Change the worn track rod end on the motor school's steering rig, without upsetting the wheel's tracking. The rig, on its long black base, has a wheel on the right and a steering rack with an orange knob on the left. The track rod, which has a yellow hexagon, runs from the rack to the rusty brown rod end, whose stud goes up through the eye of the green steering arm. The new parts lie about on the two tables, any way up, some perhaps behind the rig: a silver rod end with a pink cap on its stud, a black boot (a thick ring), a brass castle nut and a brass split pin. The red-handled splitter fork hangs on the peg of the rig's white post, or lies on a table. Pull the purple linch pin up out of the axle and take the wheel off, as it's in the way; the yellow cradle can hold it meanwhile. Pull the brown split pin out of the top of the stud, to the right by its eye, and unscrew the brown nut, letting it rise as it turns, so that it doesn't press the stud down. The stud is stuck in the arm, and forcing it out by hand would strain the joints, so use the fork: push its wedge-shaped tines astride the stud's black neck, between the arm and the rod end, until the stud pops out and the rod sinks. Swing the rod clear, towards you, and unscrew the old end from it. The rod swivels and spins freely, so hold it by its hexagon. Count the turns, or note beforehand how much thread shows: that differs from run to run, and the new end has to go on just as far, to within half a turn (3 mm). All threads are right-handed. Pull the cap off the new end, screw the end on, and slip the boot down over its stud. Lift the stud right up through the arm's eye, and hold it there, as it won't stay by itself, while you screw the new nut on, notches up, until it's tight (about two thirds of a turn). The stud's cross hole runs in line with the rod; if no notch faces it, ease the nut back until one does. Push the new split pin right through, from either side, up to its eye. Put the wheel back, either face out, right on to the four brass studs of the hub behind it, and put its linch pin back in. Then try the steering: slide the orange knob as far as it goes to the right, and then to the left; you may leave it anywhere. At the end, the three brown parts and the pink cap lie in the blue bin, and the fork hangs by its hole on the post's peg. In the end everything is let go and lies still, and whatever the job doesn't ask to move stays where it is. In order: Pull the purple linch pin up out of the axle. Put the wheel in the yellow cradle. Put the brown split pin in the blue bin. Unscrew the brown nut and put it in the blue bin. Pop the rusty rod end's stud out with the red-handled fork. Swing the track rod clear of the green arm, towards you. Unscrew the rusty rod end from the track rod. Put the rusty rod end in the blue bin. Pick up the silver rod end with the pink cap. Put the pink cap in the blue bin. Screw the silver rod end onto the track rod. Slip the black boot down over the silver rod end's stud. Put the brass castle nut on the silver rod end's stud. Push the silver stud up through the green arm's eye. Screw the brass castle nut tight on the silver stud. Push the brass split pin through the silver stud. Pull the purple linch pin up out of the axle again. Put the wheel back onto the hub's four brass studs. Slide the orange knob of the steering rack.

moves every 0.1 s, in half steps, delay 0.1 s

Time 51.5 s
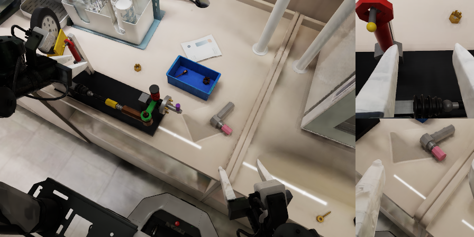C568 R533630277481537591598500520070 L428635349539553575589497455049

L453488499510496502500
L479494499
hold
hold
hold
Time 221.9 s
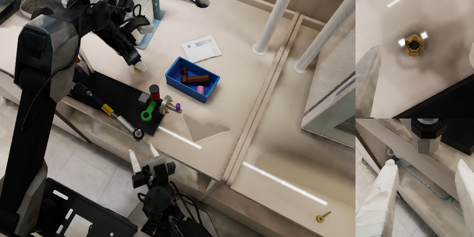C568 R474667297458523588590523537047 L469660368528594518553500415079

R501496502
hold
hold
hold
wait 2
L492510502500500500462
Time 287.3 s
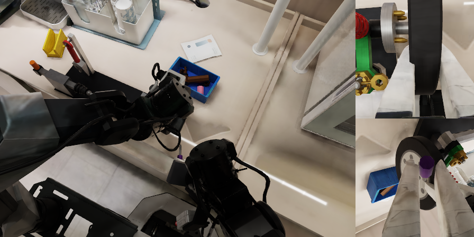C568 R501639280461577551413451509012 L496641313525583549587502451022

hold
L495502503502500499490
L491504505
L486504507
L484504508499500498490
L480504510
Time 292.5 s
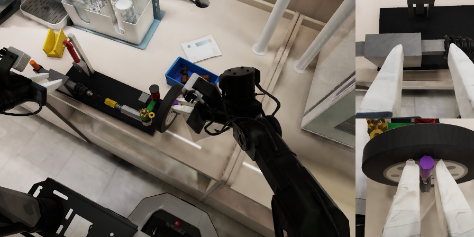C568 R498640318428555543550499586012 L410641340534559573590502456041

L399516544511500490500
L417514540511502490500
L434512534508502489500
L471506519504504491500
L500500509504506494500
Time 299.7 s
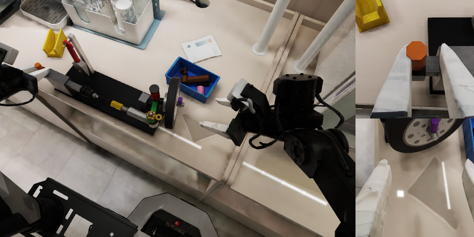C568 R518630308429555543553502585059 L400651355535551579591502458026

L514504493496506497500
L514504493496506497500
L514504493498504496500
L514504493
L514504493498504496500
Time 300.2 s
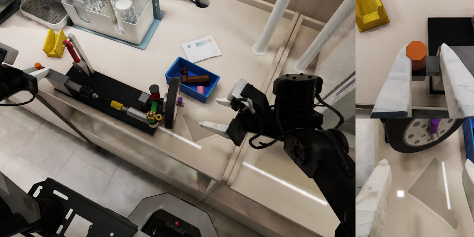C568 R518630308429555543553502585059 L400651355535551579591502458026

L507504496496506497500
L498506501496506497500
L486506507
L473502514
L460502518
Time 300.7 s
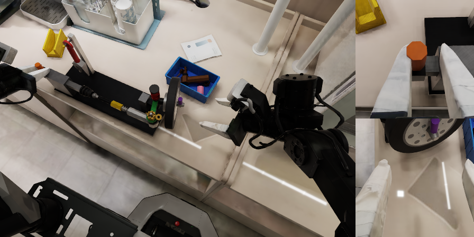C568 R518630308429555543553502585059 L401651355540551576589498454026

L450502521501494502500
L445502524502494504500
L445500524502494504500
L445498524503492505500
L451498518503492505500
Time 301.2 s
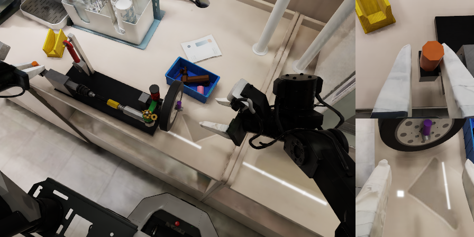C568 R518630308429555543553502585059 L394652358542552575588496453026

L466496513503494505500
L473498509503494505500
L477498507503494505500
L477498507503494505500
L477498507503494505500
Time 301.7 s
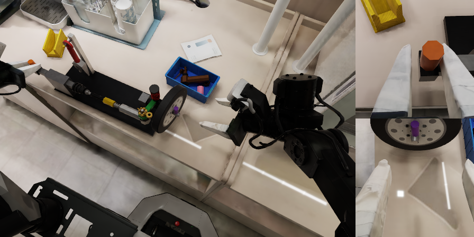C568 R518629308429555543553502585059 L393652359542552575588496453026

L477498507503494505500
L480498505502494504500
L488498504
L492498502
L492498502
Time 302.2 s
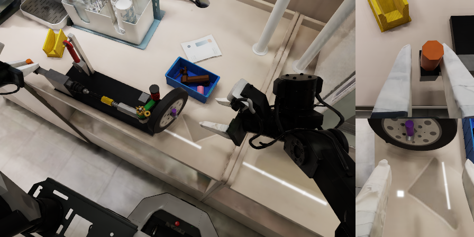C568 R518629308429555543553502585059 L391652360540552576589498455026

L492498502
L492498502
L492498502
L494498501
L494498501
L494500501
L494500501
L494500501
L494500501
L494500501
L501498497501498502513
L507496492501498502513
L504478473499500498508
L502460456498504496500
L496442448500506496500
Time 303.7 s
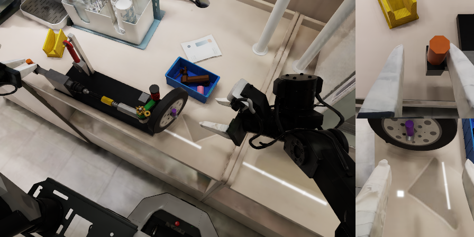C568 R518629308429555543553502585059 L387648357535552578591501458039

L493438447500506496500
L498450456497506495500
L503460467499504494500
L515480481499506494500
L520494490499506494500
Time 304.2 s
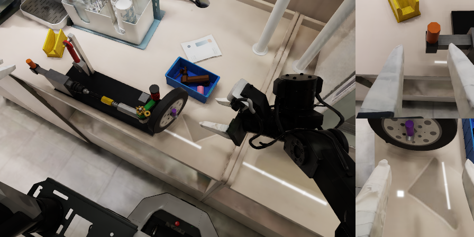C568 R518629308429555543553502585059 L383637348534552578591502459039

L524502494497508495500
L524502494497508495500
L522502495499506494500
L522502495499506494500
L518504495497504495500
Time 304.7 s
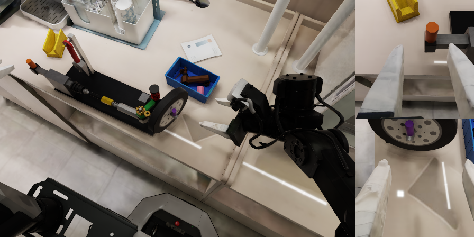C568 R518629308429555543553502585059 L383637348536551578590502457039

L513504498
L509502500
L504500500
hold
hold
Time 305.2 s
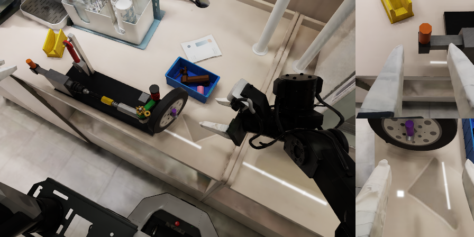C568 R518629308429555543553502585059 L385637348537552577590500456039

hold
hold
hold
hold
hold
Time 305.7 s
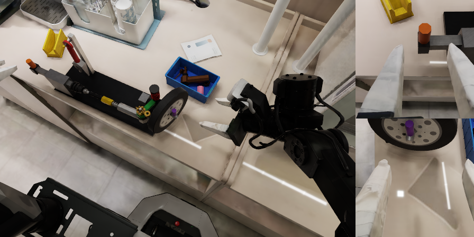C568 R518629308429555543553502585059 L385637348538552577590500456039

hold
hold
hold
hold
hold
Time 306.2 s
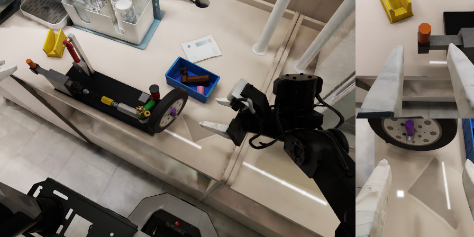C568 R518629308429555543553502585059 L385637348538552577590499456039

done
